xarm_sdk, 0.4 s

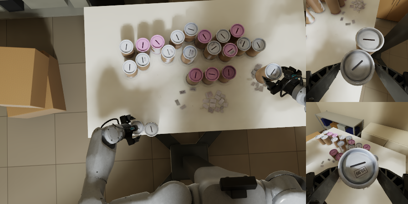R 455 -252 318, 61 35 -71, 51 -86 1, 69. L 259 340 86, 14 -48 -87, -96 -27 -1, 82. Camera 253 253 1490, 9 0 -100, -6 -100 0
right.set_servo_cartesian([454.8, -252.3, 317.9, 179.1, -44.9, 31.2])
right.set_gripper_position(711)
left.set_servo_cartesian([259.0, 340.2, 86.0, -179.4, -30.1, -74.6])
left.set_gripper_position(842)

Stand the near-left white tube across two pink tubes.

right.set_servo_cartesian([454.8, -252.4, 317.8, 179.1, -44.9, 31.2])
right.set_gripper_position(599)
left.set_servo_cartesian([259.8, 337.6, 80.4, -179.7, -30.2, -75.2])
left.set_gripper_position(608)
